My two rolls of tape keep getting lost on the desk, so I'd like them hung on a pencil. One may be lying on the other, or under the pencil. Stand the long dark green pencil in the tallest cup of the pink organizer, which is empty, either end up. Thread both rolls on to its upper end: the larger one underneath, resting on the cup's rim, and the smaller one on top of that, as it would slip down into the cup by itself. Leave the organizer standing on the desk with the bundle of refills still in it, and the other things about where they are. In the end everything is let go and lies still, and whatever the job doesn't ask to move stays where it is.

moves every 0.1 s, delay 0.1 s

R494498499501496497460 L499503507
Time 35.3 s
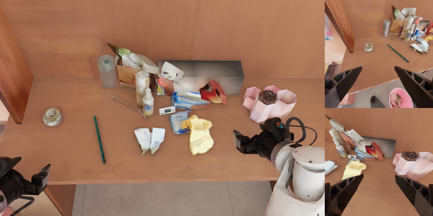C554 R571685367474557578595500531080e557683254 L425687340521557580597499476080e442677223

R489496499502492495460 L498506514500499500500
R483494498502487492476 L497509523500498500500
R479493497503484490495 L497510528499498500500
R479493497504484489500 L497510529499498500500
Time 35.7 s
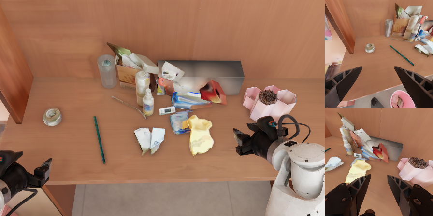C554 R563683367467557575588489547041e561682254 L424690348519557580598499478080e441679229

R479494496503484490500 L497510530500498500500
R478494496503484490500 L497511530500498500500e505506529
R479494498504484489500 L497510530500498500500e506505529
R478494498504484489500e532491505 L498509530500498499500
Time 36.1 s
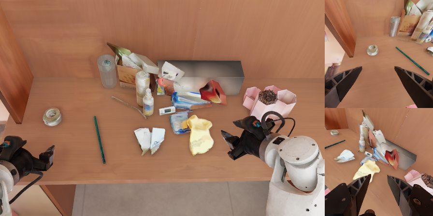C554 R554681366458559569571475565041e569681255 L423695360515558580598499482080e441681240

R479494498503484489500e535488506 L497510530500498500500
R482496498503484488500 L497511530500498500500
R480495499504484489500 L498511530500498500500
R479497499504484490500e526486513 L498511529500498500500
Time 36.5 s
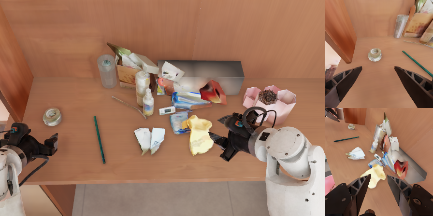C554 R543679365451563560549463579041e579677258 L421699372512558580599500485080e442682251

R480497499504484490500e528483515 L498511529500498500500
R483499499504484488500 L497511530e509497530
R481498500504484489500 L498510530499498500500e509496531
R480498500504484489500 L499505518
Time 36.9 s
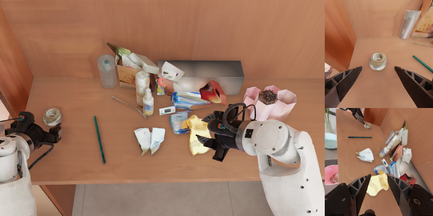C554 R534679363447568551522453586041e587671264 L420704384509559580599500488080e444681260

R480498501504484489500e519480524 L501501506
R479499501504484490500e519478525
R483499502505485489500
R481498502505485489500
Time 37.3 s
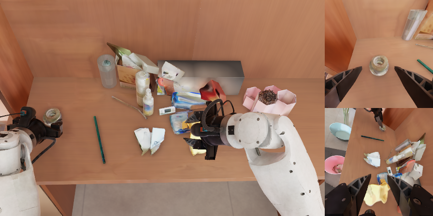C554 R524680363446574541494448585041e592665274 L420704386509559580599500489080e445680264

R479499501504484490500e504482527
R478499502504484490500e504480528
R482498503505485489500 Le507500503
R479497503505484490500 Le508500503
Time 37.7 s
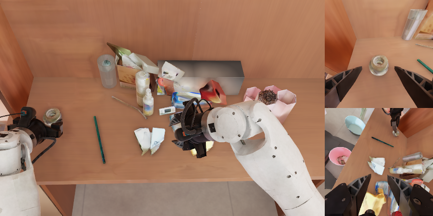C554 R515682362450580532466448578041e592659284 L420704386509559580599501488080e445680264

R476499502505484491500
R475499501505484491500e494480528
R475500500504484491500e494477529
R480498504505484490500
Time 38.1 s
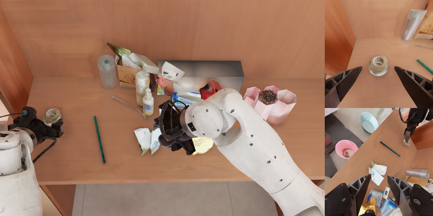C554 R505684361454586524441451564041e588654294 L420704386509559580599500489080e447680264

R478499503505484490500
R474502500504484490500e483481526
R474503500504484491500e483478526 Le507500503
R476500504506484491500 Le508500503
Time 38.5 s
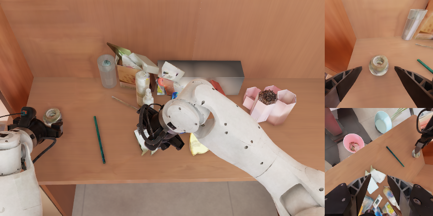C554 R496687360463591517421459545041e581648304 L420704386509559580599500488080e447680265

R475502502505484491500
R473505499504483490500e475480521
R473506499504484490500e475476521
R475503502505484490500
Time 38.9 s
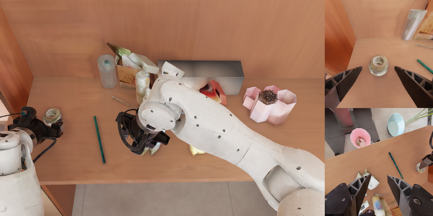C554 R486691360473595515407470522041e572642312 L420704386509559580599500489080e448680265

R474504501505483491500
R473508499504483491500
R473509498504484490500e467477513 Le507499503
R475509498504485491500e469473512 Le508499503
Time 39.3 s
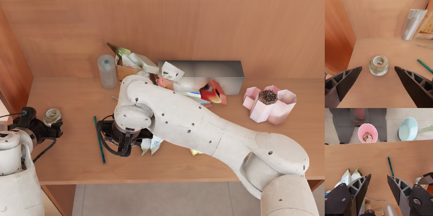C554 R478694359482597514402481501041e561637316 L420704386509559580599500488080e449680265

R479503502504487493500
R483503501503490494500
R489502499502495497500
R491502499501496497500e488484504
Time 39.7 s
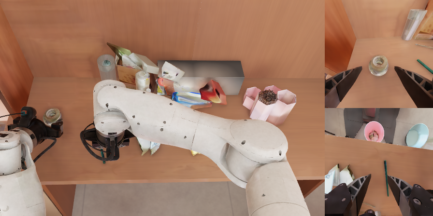C554 R470697359489598515402491483041e551630320 L420704386509559580599500489080e450680266

R493504501501495497500e487481504
R492499504503494497500
R493500502502496497500
R493502500501497498500 Le507499503
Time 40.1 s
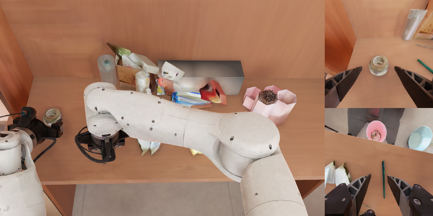C554 R468699359492599515403496477041e546626321 L420704386509559580599500489080e451680266

R494502500501496498500e491489501 Le508499504
R495502500501496498500e491487501
R495499502502497498500
R496499501
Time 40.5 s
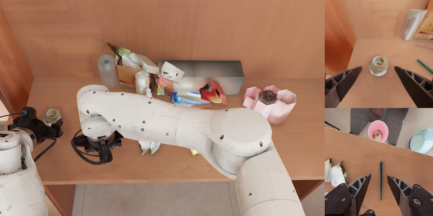C554 R466700359494599516404499472041e543623321 L420704386509559580599500489080e452680267

R498500500
hold
hold
hold
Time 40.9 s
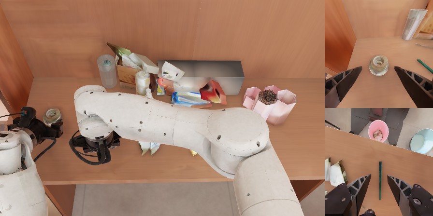C554 R465700359495599516404499472041e542623321 L420704386509559580599500489080e452680267

hold
hold
R498508501500499500483 L500504505
R496515502501498499483 L501509510
R497513499500499499492 L501508507
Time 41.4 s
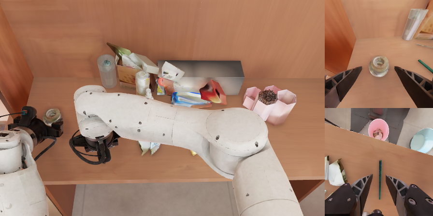C554 R465702360495598518404500470025e541624320 L420705388509559581599500489080e453680268

R497511497 L502506506
R498511499 L501506507
R500512499 L502506506
R499510499 L501505505
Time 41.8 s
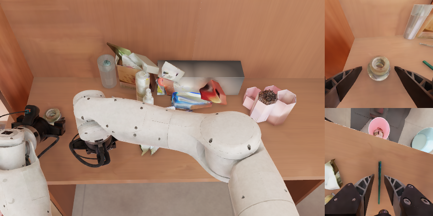C554 R464706360495598517405500470024e539626320 L421708390509559580599500488080e453679270

R500509499 L501504504
R499508499 L501504504
R500508499 L501504504
R500507498 L501504504
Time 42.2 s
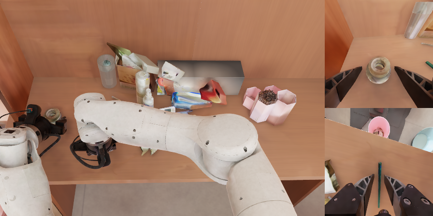C554 R464709361495598517405500470024e538627319 L421709392509559580599500488080e453678272

R500507498 L500504503
R499505499499500500476 L500502502501500499460
R500503498499500500476 L500501501501500499460
R500502498500500500490 L500501500500500500460
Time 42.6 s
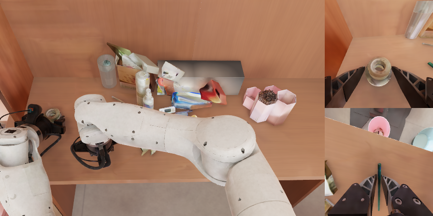C554 R464710361495598517405500470006e538628319 L421710393510558581599500488058e453678272

R500502498500500500495 L501501500500500500460
R499502498500500500495 L500501500500500500460
R499501498499500500495 L500501499499500500460
R500501498
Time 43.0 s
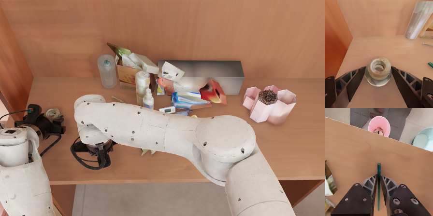C554 R464710361495598517405501470006e538628319 L421710393510558581599500488058e453678272

hold
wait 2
R500492499 L500495500
R500484499 L501489500
R502472502501501501494 L506483497501502500490
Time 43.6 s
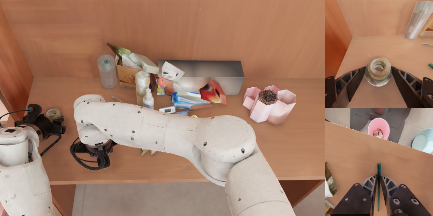C554 R463708359495599515405500470007e539626320 L421709392510559580599499488058e453678272

R505464505501502502494 L512478495501504500490
R512463506500505504494 L519487490501506501490
R518465506499508505494 L525494488501508501490
R524469506498510506494 L529500485500509500490
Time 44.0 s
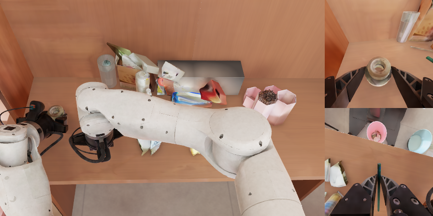C554 R467696358491599513403494476007e546622321 L429703389517558580598499480058e453679269

R526471506498511507494 L529499486500509500490
R529473505497511507494e539481500 L529499486500509500490
R529473505497511507494e539479498 L529499486501509500490
R529470508498512507494 L528499485501508501490e508502487
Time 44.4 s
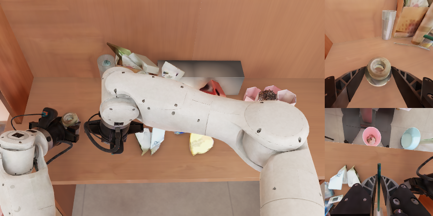C554 R477686357483598509402483492007e561617321 L441703383527558577594499467058e454681263

R528470506498512508494 L529499485500508500490e509502488
R529473506498512508494 L530498486500509500490
R530474506497512508494 L529499486501509500490
R530475507497512508494 L529499486501509500490
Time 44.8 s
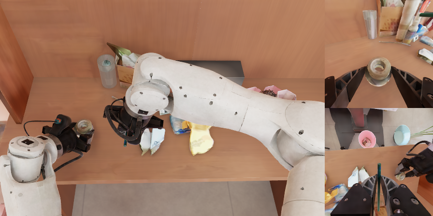C554 R487676358472596507405472509007e575614317 L453703376536558573589500455058e455682258

R531475508497513508494e535489485 L529500486500509500490
R531476508496513509494e534490483 L525503488500508500490
R532476510497513508494 L520507490500506500490
R532478510497514509494 L511510494500503500490
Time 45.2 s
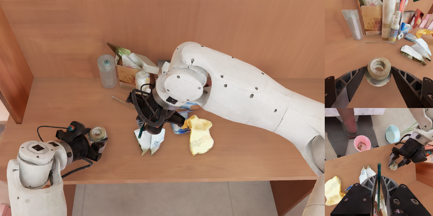C554 R498667359462592507412462528007e589612311 L463705371544559568584500446058e456682254

R532478509496514509494 L506511498
R534481510496514509494 L502512499
R533483511496514509494 L501512499
R534484511496514509494 L500507500
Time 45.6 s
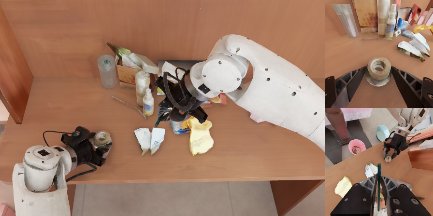C554 R510659362451587509425453547007e599612303 L464709371545558568583500445058e457682252

R534484512496515509494 L500502500
R534486512495515509494
R534487513495515509494
R535487514495515510494
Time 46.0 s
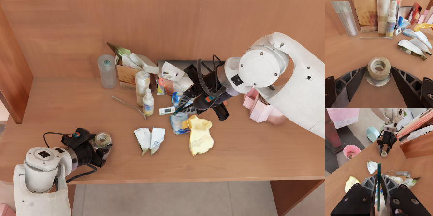C554 R522654365441580513443448564007e607612294 L464710371545558567583500445058e457682252

R535486513495515510494
R535487513495515509494
R534487513496515509494
R534487513496515509494
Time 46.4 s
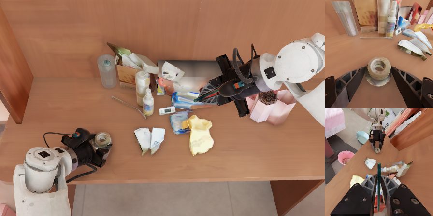C554 R535648369433572520465446577007e612613286 L464710371545558568583499445058e457682252

R535487513495515509494
R535488514495515509494e507506486
R535489515495515509494e506506487
R534495513494514510494
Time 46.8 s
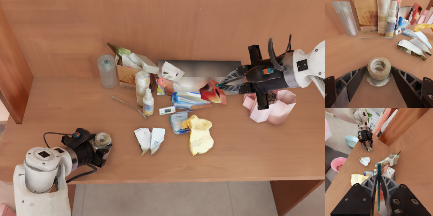C554 R548643374429564529490449585007e615614281 L464710371545558568583499445058e457682252

R534495514494514509494
R535493515495515509494
R534493516495515509494
R534494516495515509494
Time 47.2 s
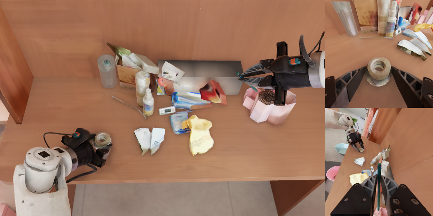C554 R561641379427556539514457589007e617615277 L464710371545558568583499445058e457682252

R533494517495515509494
R533497517495514509494
R533497518495514509494
R532498518495514509494
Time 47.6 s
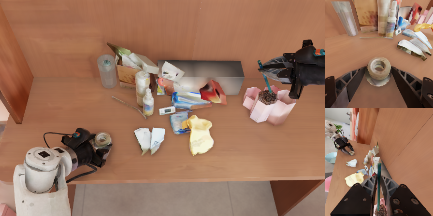C554 R574639386428549549538468587007e617615276 L464710371545558568583500445058e457682252

R531498519496514509494
R530501519495514509494
R530502519495513509494
R527502518496512508494e496509508
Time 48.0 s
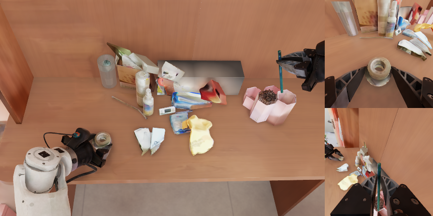C554 R587640393433544560558480579007e617616277 L464710371545558568583500445058e457682252

R522502516496510507494e496509508
R516507512496508506494
R508503507498504503494
R507500506499503502494
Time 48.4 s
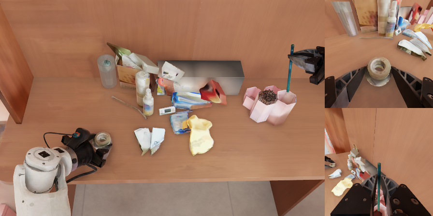C554 R594641398437541566568489573007e615618280 L464710371545558568583500445058e457682252

R509499507499504503494
R509498507499504503494
R508499506499504502494
R506498505500503502494
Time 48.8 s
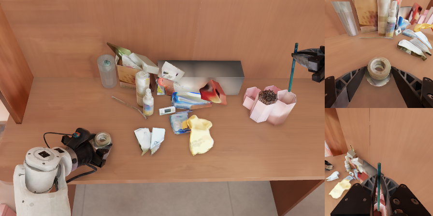C554 R597641400439540568572493569007e615619281 L464710371545558568583500445058e457682252

R505498505500502501494
R506499505499502501494
R505498504499502501494
R505497504500502501494
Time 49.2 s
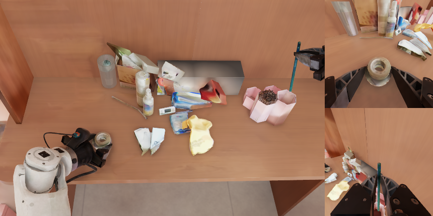C554 R599642402440540569574495567007e614619282 L464710371545558568583499445058e457682252

R503497503
R501497502
R501496501
R501496501
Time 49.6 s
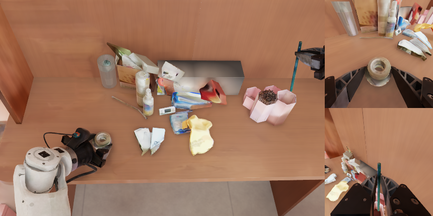C554 R599642402440540569574496567007e614619283 L464710371545558568583499445058e457682252

R501496501
R501496501
R501497501
hold
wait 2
